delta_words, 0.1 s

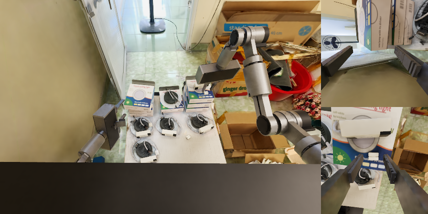R 226 592 478, -2 99 14, 98 0 20, 35. L -174 582 362, 22 42 88, -4 91 -42, 71. Base. Head 0 57. Camera 740, -1 84 54, 100 1 0

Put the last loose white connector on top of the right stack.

R left 11 up 28 near 21 ccw 2 open 1 L right 0 tipaway 0 close 1 B500500500
